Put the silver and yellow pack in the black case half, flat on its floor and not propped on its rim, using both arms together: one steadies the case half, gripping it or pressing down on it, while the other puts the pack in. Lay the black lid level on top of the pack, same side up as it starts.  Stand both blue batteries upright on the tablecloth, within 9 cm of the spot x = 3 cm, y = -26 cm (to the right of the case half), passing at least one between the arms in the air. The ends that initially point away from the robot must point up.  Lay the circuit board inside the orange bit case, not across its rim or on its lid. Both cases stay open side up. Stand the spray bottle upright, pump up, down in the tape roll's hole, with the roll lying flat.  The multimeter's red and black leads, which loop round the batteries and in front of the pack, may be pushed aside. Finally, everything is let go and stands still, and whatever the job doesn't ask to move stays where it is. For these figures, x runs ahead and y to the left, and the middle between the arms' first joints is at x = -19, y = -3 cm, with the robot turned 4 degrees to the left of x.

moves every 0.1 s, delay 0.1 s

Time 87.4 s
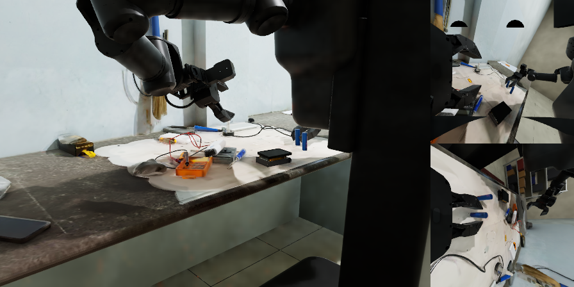C514 R576578580424542451448505585038e671513548 L513539536547534582522585452082e461480412

hold
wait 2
R505493502
R509486505
R516474510
R521467513
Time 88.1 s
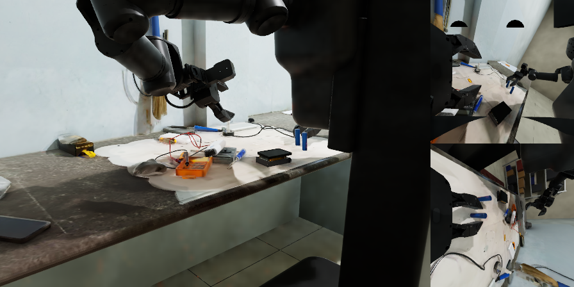C514 R579574581424542451448505585039e673511548 L513539536547534582522585452082e461480412

R523465514
R522465514
R517473511
R512481508
R506490504
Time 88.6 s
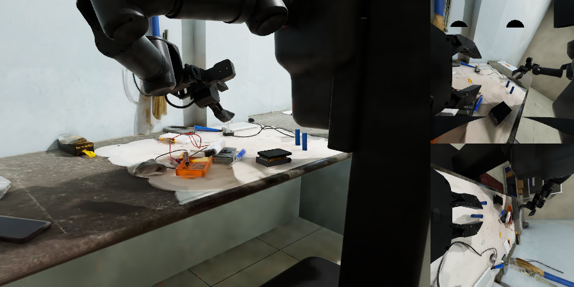C514 R588559587424542451448505585039e678502548 L513539536547534582522585452082e461480412

R502496502
hold
hold
hold
hold
